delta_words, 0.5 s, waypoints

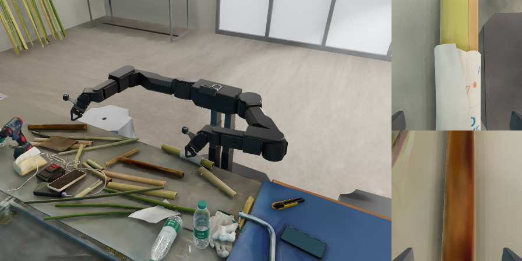R -693 964 1555, -58 82 0, -1 -1 100, 61. L -23 1002 1274, -42 87 26, 52 0 86, 73. Base. Camera 1059, 0 56 83, 100 0 0

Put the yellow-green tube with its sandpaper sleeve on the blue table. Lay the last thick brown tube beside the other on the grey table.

R left 63 down 32 near 3 tipaway 0 open 1 L left 13 down 24 away 13 tipaway 0 open 1
